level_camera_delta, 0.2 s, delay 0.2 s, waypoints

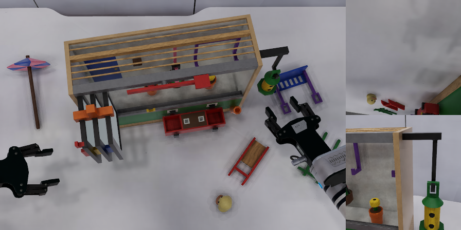R 216 743 242, -38 35 86, 92 1 40, 48. L -237 726 122, 84 50 22, -31 10 95, 54. Camera 868, 0 96 30, 100 0 0

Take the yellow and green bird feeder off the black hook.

R502500504500500500501 L500500500500500500501
